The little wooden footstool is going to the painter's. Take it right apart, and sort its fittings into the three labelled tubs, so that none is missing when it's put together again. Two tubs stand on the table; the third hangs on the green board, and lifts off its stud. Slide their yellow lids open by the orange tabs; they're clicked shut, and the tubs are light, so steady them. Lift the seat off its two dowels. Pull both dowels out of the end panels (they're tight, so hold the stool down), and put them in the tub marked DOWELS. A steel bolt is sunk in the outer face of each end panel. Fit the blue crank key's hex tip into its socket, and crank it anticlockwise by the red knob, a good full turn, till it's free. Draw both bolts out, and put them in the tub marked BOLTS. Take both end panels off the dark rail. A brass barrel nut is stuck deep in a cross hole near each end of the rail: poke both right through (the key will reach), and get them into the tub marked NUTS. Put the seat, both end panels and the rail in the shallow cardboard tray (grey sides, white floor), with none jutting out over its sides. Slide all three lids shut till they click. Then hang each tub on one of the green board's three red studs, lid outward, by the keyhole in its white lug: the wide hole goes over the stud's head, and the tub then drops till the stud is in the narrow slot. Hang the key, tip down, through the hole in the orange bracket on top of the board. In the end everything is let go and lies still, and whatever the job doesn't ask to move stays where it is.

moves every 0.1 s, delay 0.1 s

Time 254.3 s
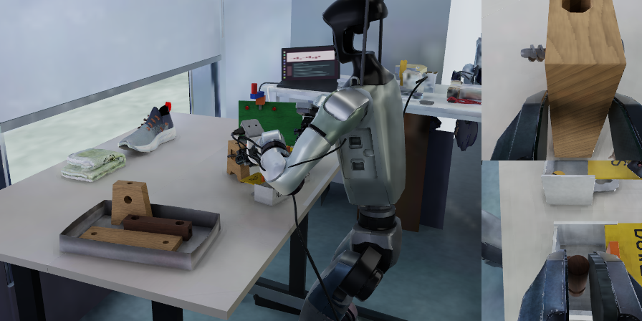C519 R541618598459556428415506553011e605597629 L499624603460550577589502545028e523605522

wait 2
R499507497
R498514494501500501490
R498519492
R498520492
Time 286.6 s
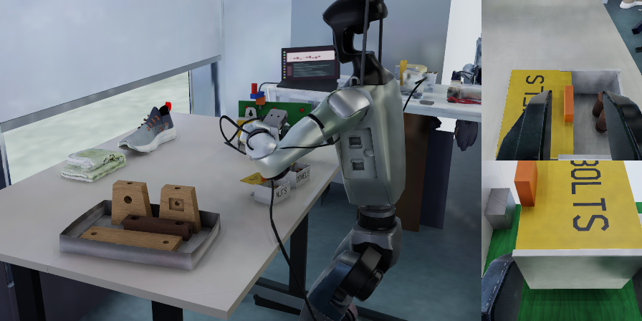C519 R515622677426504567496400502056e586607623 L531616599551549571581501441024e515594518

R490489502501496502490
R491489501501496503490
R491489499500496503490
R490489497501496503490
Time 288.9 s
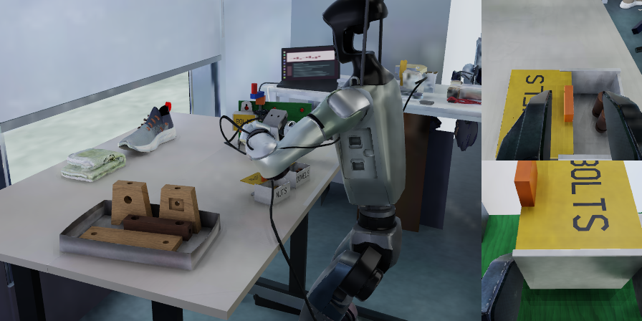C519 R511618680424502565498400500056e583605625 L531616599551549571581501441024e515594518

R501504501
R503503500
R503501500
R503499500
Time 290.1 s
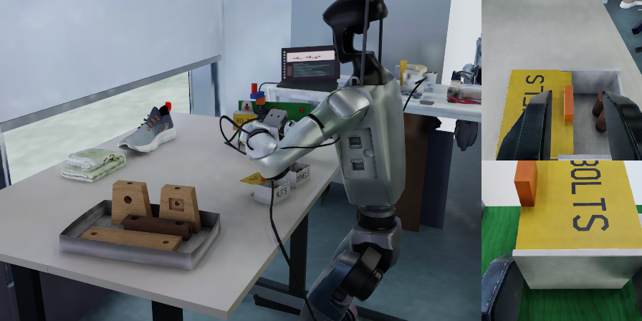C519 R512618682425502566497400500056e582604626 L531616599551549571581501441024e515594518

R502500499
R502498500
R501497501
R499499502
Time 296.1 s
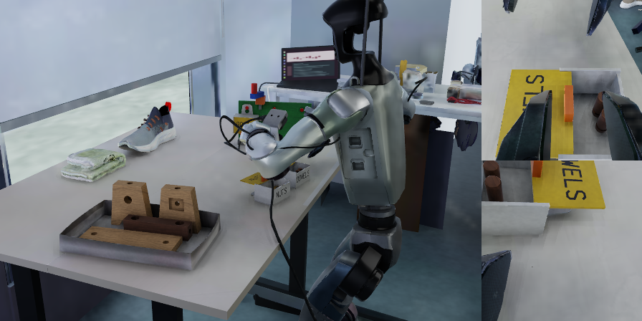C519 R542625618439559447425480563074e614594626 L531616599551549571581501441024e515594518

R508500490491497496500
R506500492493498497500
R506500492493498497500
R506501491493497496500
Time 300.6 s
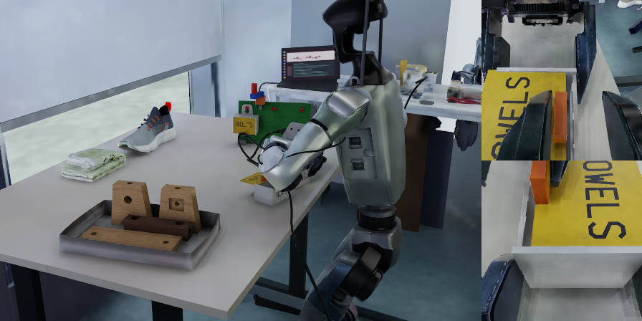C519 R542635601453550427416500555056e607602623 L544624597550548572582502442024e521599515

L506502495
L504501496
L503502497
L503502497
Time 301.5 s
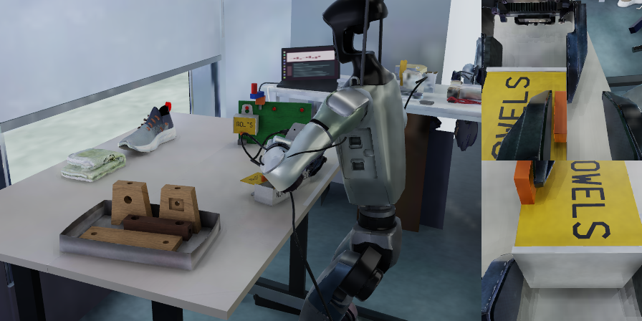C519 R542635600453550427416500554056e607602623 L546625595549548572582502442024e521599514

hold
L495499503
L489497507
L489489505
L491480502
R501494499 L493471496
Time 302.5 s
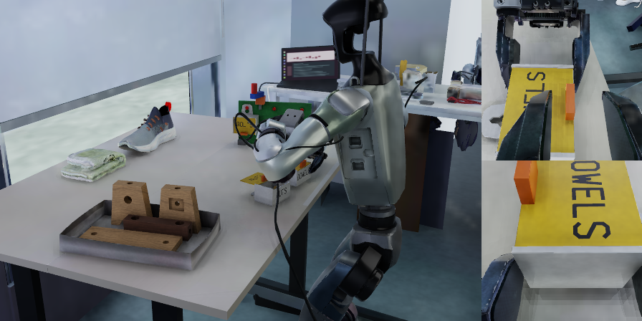C519 R542634602452552429417500555056e608601624 L541615593550550571581502442024e518593512

R510489523501500503490 L495479496
R508488525504502505490 L492485495501500499500
R508486530506503506490 L487489492501501500500
R509485537509505506490 L482489490
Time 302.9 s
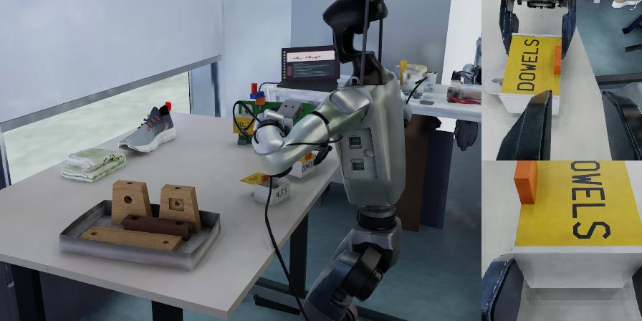C519 R547631614450554433418495557056e612596625 L539608590551550570581501441024e517589509

R505484536511507508490 L476494485
R502484533513508508490 L470500481502500500500
R500485527512507507490e508487502 L470501483503500502500
R498487523513506506490e507488502 L467504484503500503500
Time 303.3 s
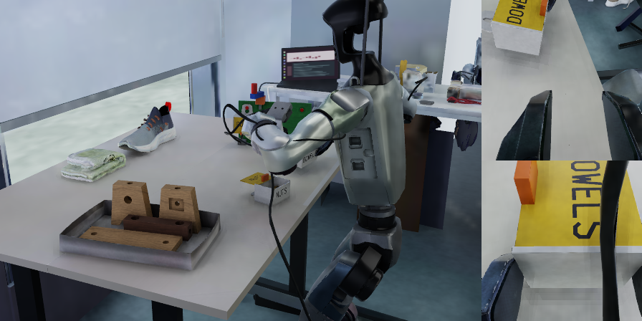C519 R549627626441558445424482562056e615593626 L533608583553550569580498440024e519586504

R497487520513506507490 L465508483503500503500
R496488518512506507490 L465509483502500502500
R496488518513507507490 L464511483502500502500
R495488518514507507490 L464512483
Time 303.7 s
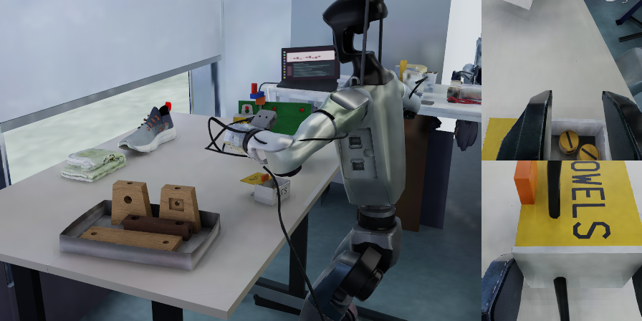C519 R549624633433561459431468565056e617590626 L523612577555549568578499438024e521586503

R495489516513507506490 L466513484502500502500
R493488517515508507490 L477507489
R493487518517510507490 L486501496
R492486519519511508490 L493498500
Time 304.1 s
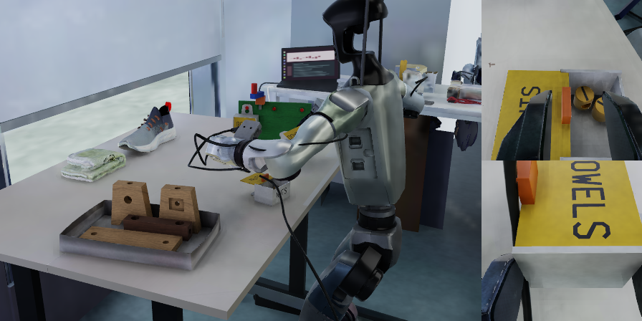C519 R547620639425562476440453565056e620589624 L515617572556549567577499437024e520589505

R491486520520511508490 L494497501
R491486520520511509490 L495496502e497493500
R492487519520512508490 L495496502e497493500
R492489519519512508490 L497496502
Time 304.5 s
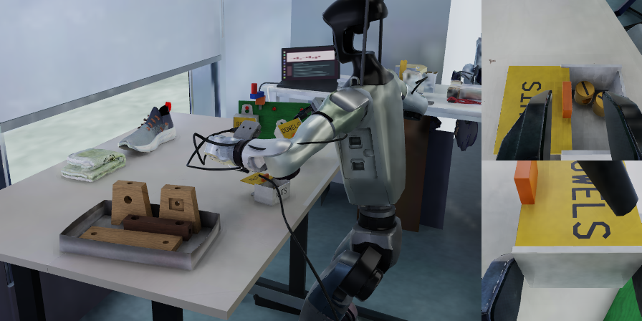C519 R543616645418557500454434559056e621590622 L514617571555550567577500436024e520588505

R492489519520512508490 L498498501
R492492519519511508490 L498498500
R492493518520511508490
R492495519520511507490
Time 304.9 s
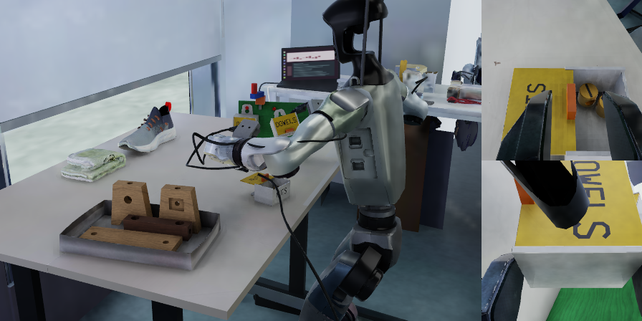C519 R541613651415547522468419550056e621593620 L514616571555549568577501437024e520588505

R493497519520511507490
R493499520520511507490
R493503522519512507490
R493508523520512507490
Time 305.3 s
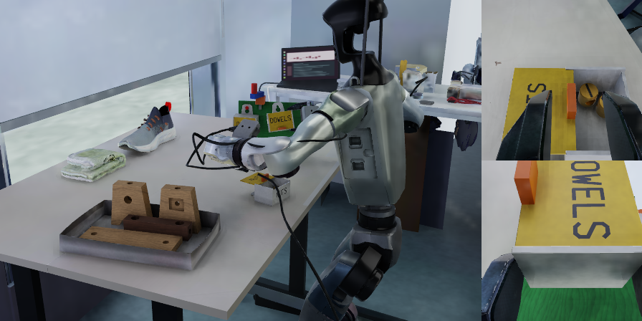C519 R537612660416529545485406531056e617599619 L514616571555549568578501437024e520587504

R493511523519511506490
R496510515513507503490 Le498494500
R497510512511505502490 Le498493500
R497509511510504502490
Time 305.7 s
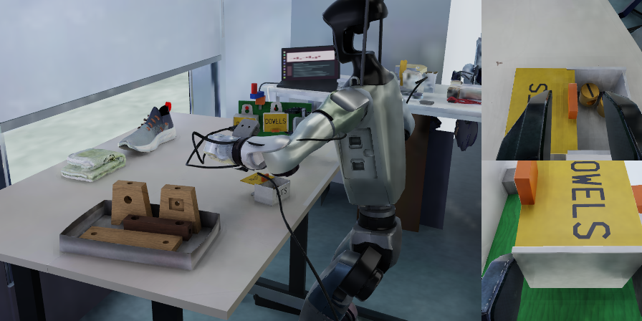C519 R535615667420514559494401515056e612604618 L513616571554549568578501437024e520587504

R496509511509504502490 L501502501
R496508508507503502490
R497507506506502501490
R497505504505501501490
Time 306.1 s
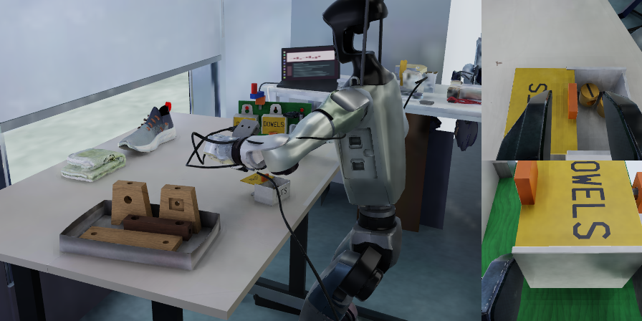C519 R534619671424506565498400506056e607607618 L514616571555549568578501437024e519586504

R498502504504500501490
R498499505
R499498506
R499497505
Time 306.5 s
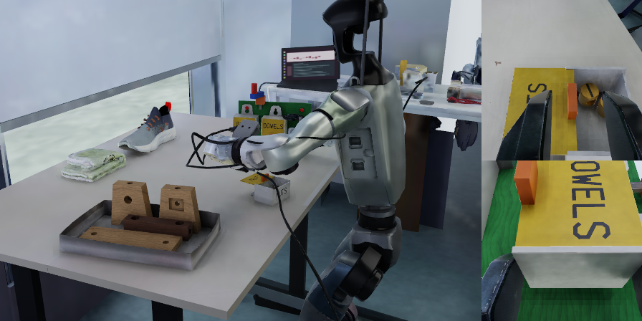C519 R534620673425503566498400502056e606607618 L514616572555549568578501437024e519586505

R499496503
R499496501
R499495501
R498495501
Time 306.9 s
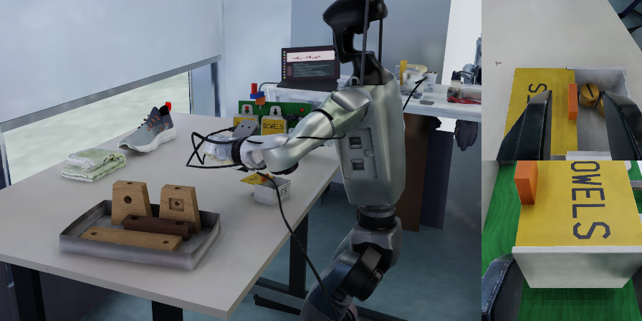C519 R535620674425503566497400502056e605607619 L514616572555549568578501437024e519586505

R498496501
R499497500
hold
hold
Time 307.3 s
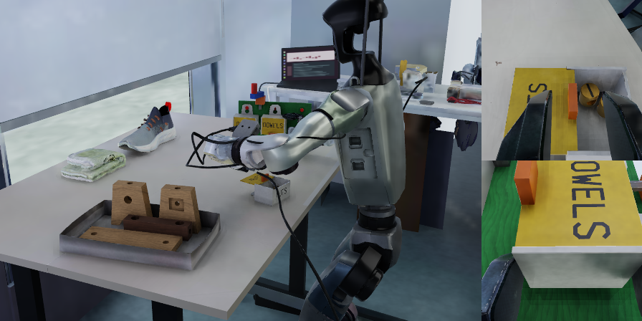C519 R534620674425502566498400501056e605607619 L514616572555549568578501437024e519586505

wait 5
R500499501
R499498502500500499490
R499497503500499498490
R498497503
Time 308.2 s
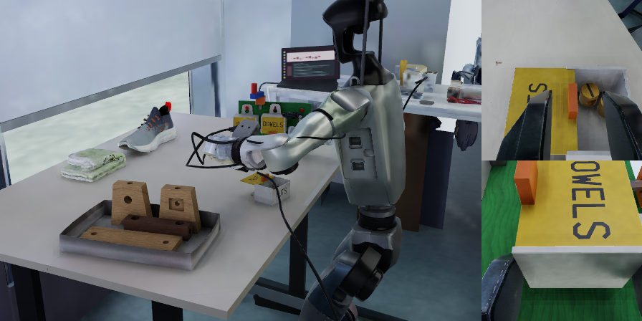C519 R534619675424502565498400501056e605606620 L514616572555549568578501437024e519586505

R497497503
R497498502
R498500503
R500503503
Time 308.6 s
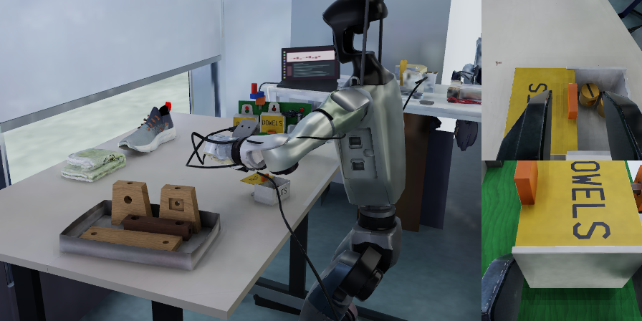C519 R533618675424503565497400501056e605606621 L514616572555549568578501437024e519586505

R502503503
R503501502
R503499502
R503498503
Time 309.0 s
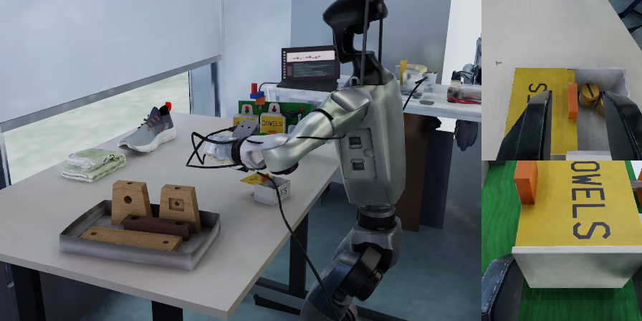C519 R534618676423503564497400501056e605606621 L514616572555549568578501437024e519586505

R501497503
R499497503
R498499504
R498500504
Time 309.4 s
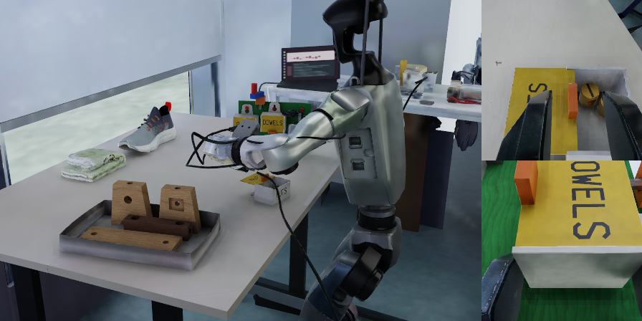C519 R534618676423503564497400501056e605605621 L514616572555549568578501437024e519586505

R499503504
R500504503
R501504501
R503502501
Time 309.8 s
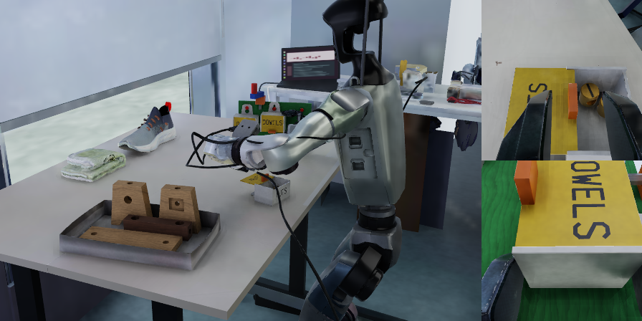C519 R534618678424503565497400501056e604605621 L514616572555549568578501437024e519586505

R502499501
R502498501
R500497502
R499498503
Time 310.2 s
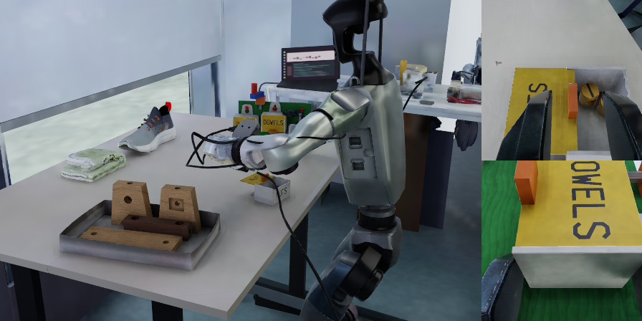C519 R534618678424503565497400501056e605605621 L514616572555549568578501437024e519586505

R499500503
R500501503
R500505502
R500507502
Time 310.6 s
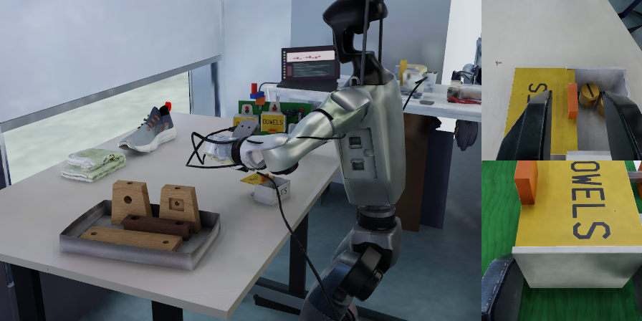C519 R534618678424503564497400501056e605605622 L514616572555549568578501437024e519586505

R500506501
R500509501
R501510500
R501509501
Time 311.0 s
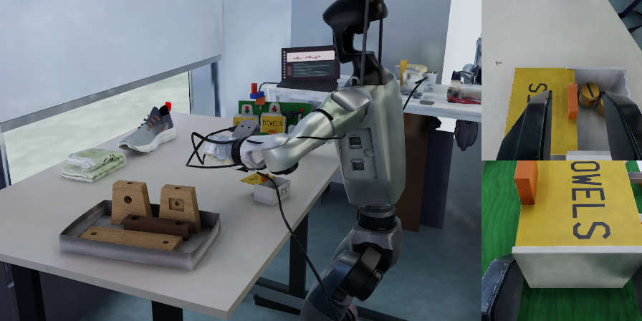C519 R534619678423502564498400501056e604605622 L514616572555549568578501437024e519586505

R501506501
R501505501
R501504501
R501504501
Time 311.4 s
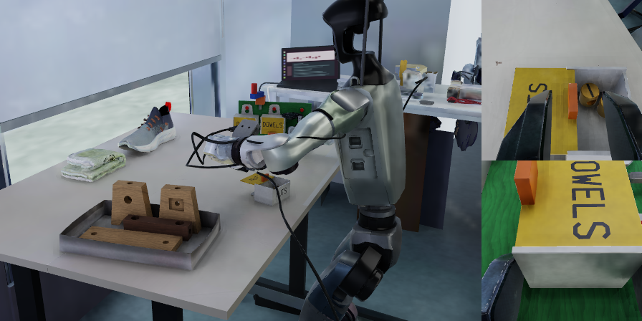C519 R534620678423502564498400501056e604605622 L514616572555549568578501437024e519586505

R501504501
R501503501
R501502501
hold
hold
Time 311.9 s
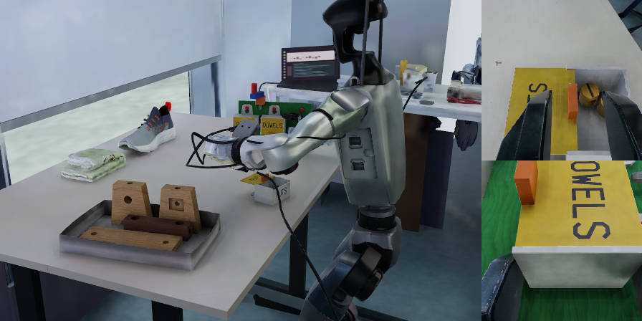C519 R534621678423502564498400501056e603606622 L514616572555549568578501437024e519586505

R501501500499501499514
R501501500499501499512
R500501500499500499510
R497498497
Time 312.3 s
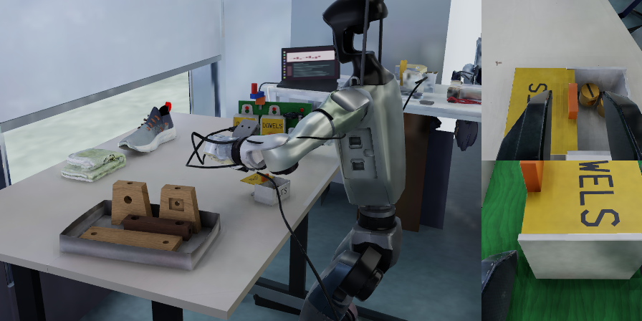C519 R535622679425504566496400502067e604606621 L514616572555549568578501437024e519586505

R498498498
R499498499
R504498494
R508498489
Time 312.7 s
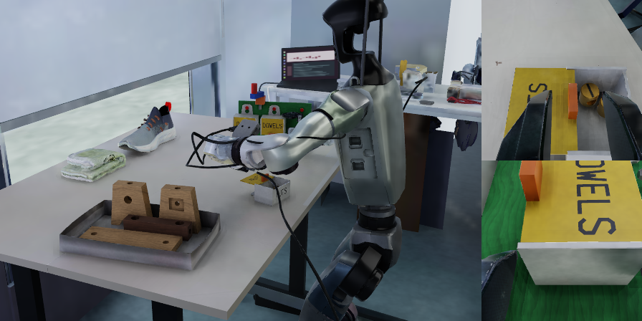C519 R534621678424504565496400502067e604606621 L514616572555549568578501437024e519586505

R513499482
R513499478
R514498473494496498500
R514497471488493496500
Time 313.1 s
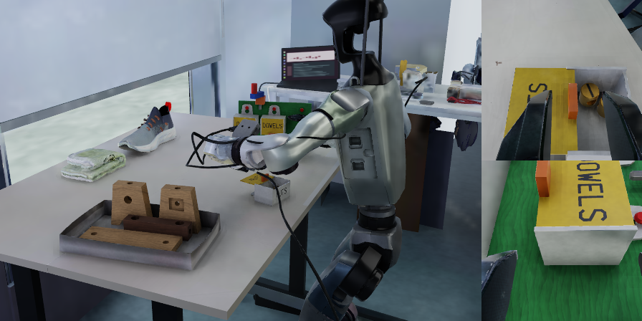C519 R540622671424506564495400503067e610605617 L514616572555549568578501437024e519586505

R511497469483490495500
R506497467481490496500
R502498465480489495500
R501499463480489495500
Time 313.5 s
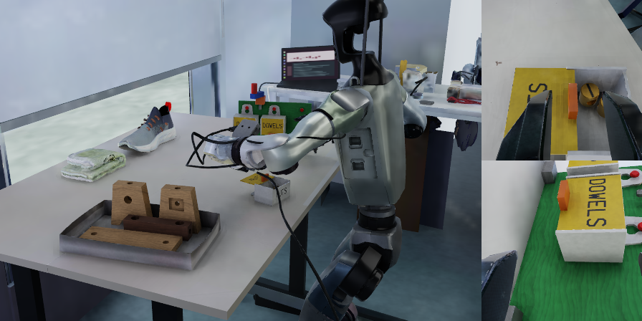C519 R544622662419521555487402518067e619600615 L514616572555549568578501437024e519586505

R498500462480489494500
R496501461480490494500
R494501460480490494500
R495503459479490493500
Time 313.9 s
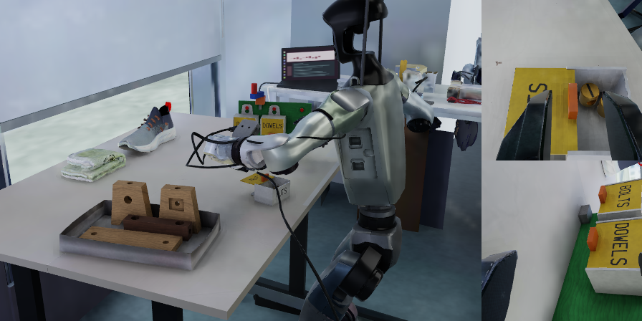C519 R543622648415539535475412540067e624596614 L514616572555549568578501437024e519586505

R494504458479490492506
R493505457479490492506
R492505456479490492505
R492506455479490492500
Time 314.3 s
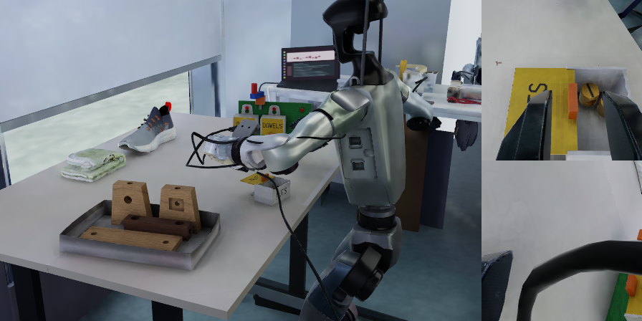C519 R540622634416552514463425555073e623595616 L514616572555549568578501437024e519586505

R493507455479490491500
R493508454478490491500
R494508454478489491500
R494508453478489491500
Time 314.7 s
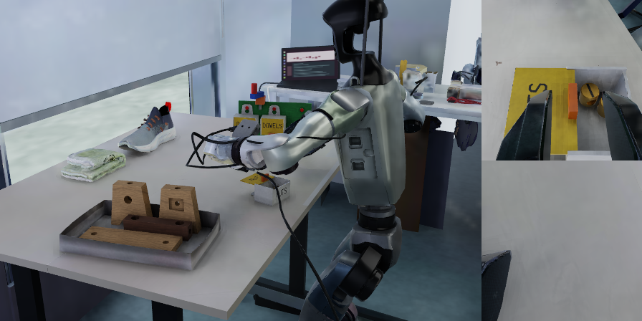C519 R536622619419559491451442565074e618598619 L514616572555549568578501437024e519586505

R495508453478489490500
R495507453478489490500
R497508453478489490500
R498507454478489490500
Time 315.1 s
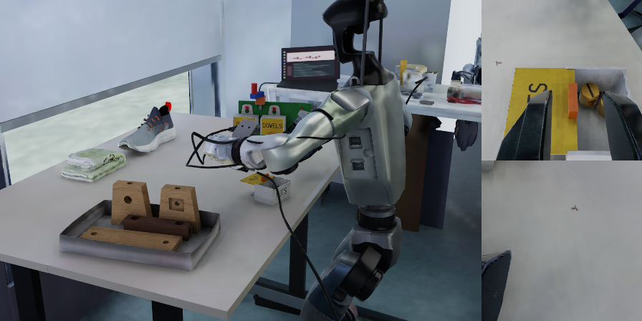C519 R532623604427560467438462569074e610603621 L514616572555549568578501437024e519586505

R500507469485493492500
R501507472487493492500
R500506472487493493500
R499504471487493494500
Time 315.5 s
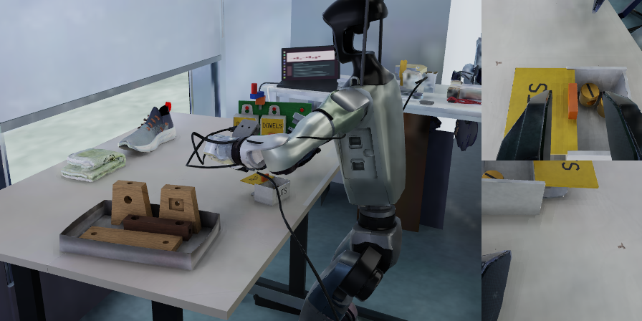C519 R531623593435558451430479568074e604606621 L514616572555549568578501437024e519586505

R501504480491495495500
R502503482492495496500
R502503483492495496500
R501502482492495496500
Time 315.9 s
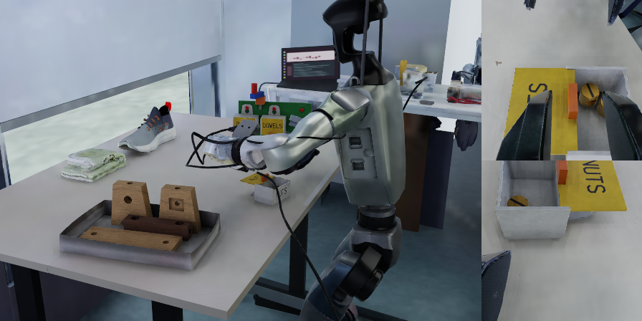C519 R530624588440555442426488566074e600608620 L514616572555549568578501437024e519586505

R501502484493496497500
R501502485493496497500
R501502486493496497500
R501500485493495497500
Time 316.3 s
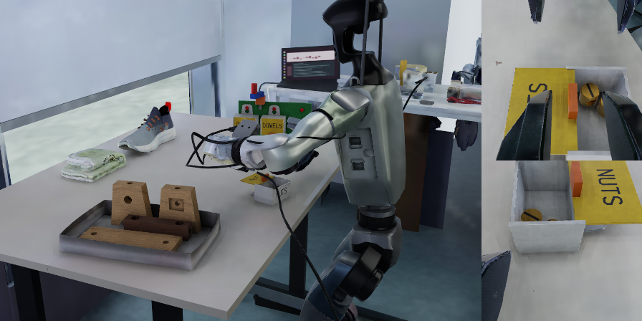C519 R529624584443552437424495565074e598609619 L514616572555549568578501437024e519586505

R502500486494496498500
R502500490496497498500
R502501492497498499500
R502501493498498499500
